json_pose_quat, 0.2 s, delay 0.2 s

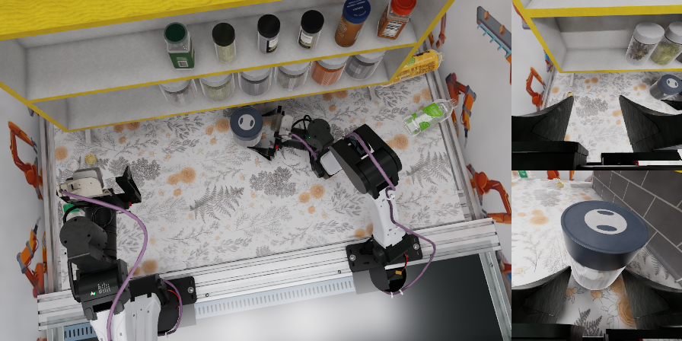R 389 -23 31, 39 92 -4, 92 -38 12, 85. L 273 314 292, 98 -2 -21, -2 -100 0, 80. Camera 36 42 1130, 22 -4 -98, -18 -98 0
{"right": {"position": [0.389, -0.023, 0.031], "rotation": [0.346, -0.576, -0.436, -0.599], "gripper": 0.085}, "left": {"position": [0.273, 0.314, 0.292], "rotation": [0.007, 0.778, -0.010, 0.628], "gripper": 0.080}}

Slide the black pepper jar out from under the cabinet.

{"right": {"rotation": [0.345, -0.575, -0.436, -0.600], "gripper": 0.072}, "left": {"position": [0.286, 0.295, 0.277], "rotation": [0.036, 0.776, -0.038, 0.628], "gripper": 0.079}}
